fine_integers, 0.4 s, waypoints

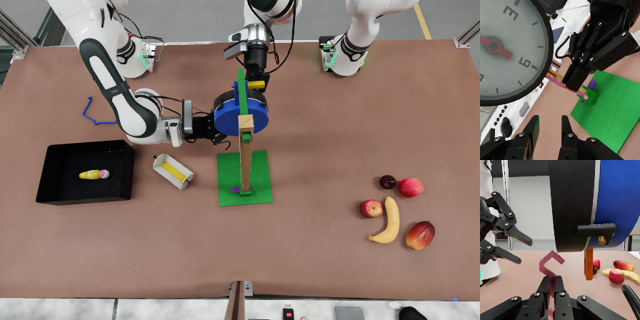R 453 3 258, -8 100 -2, 100 8 1, 9. L 393 58 292, 89 -4 -45, -40 -54 -74, 29. Camera 819 26 939, -33 -2 -94, 0 100 -2
45337,257,25766,-11580,-12632,-11520,910,39305,5850,29240,-20389,11505,-12833,2913

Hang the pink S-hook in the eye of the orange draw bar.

46167,487,25099,-11530,-12463,-11446,0,39308,5842,29247,-20393,11502,-12833,2861
